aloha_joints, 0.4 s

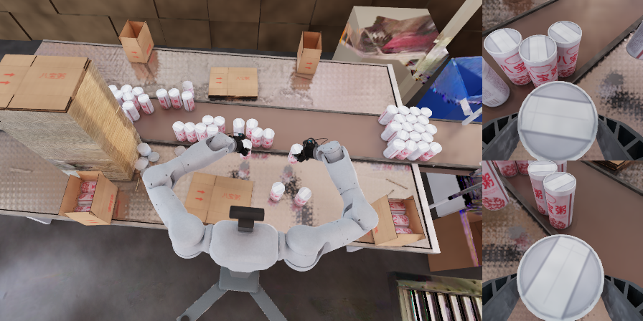R joints -30 -29 25 -78 46 33 44, 545 -244 168, 43 51 -74, 76 -64 0, 63. L joints 17 -49 -6 -90 -81 43 5, 547 33 166, 47 -46 -75, -70 -71 0, 63. Camera -159 10 1365, 46 3 -89, 9 -100 1
[0.296, -0.859, -0.113, -1.564, -1.414, 0.758, 0.089, 0.76, -0.530, -0.504, 0.436, -1.357, 0.804, 0.571, 0.759, 0.76]

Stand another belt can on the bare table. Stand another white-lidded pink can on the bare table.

[0.313, -1.003, -0.048, -1.650, -1.341, 0.736, 0.052, 0.27, -0.704, -0.150, 0.423, -1.552, 0.897, 0.343, 0.796, 0.27]
